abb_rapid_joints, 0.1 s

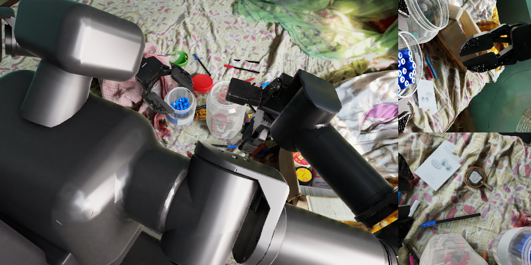R joints -42 -66 49 -135 -1 44 73, 356 -171 153, 1 35 -93, 97 24 10, 17. L joints -67 55 -93 -92 43 -23 -50, 387 34 173, -15 -92 -37, -94 25 -24, 73. Camera -140 -285 860, 53 27 -80, 45 -89 0
T_ROB_R: MoveAbsJ [-42.1,-65.9,48.9,-134.6,-1.2,43.6,73.3], vmax, fine, tool0;
T_ROB_R: g_MoveTo 16.8;
T_ROB_L: MoveAbsJ [-66.7,55.3,-92.7,-92.4,43.1,-23.0,-49.7], vmax, fine, tool0;
T_ROB_L: g_MoveTo 73.1;

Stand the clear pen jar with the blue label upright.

T_ROB_R: g_MoveTo 17.0;
T_ROB_L: MoveAbsJ [-61.1,56.0,-91.4,-89.4,50.7,-27.3,-47.0], vmax, fine, tool0;
T_ROB_L: g_MoveTo 31.7;
